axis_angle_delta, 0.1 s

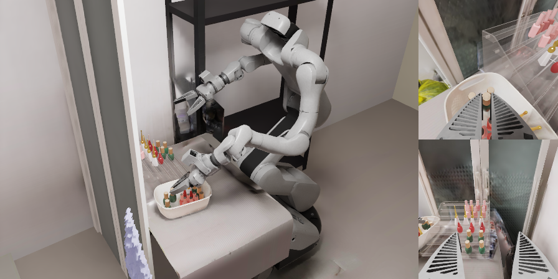R 344 -264 223, 94 -2 -35, -3 -100 -2, 119. L 615 113 99, 54 -46 -71, -65 -76 0, 16. Camera 1243 1311 1272, -46 -69 -56, -83 56 0

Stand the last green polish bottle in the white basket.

left position: -0.1 0.1 -2.5; rotation: -0.38 0.87 0.31 0.2; gripper: 0.0
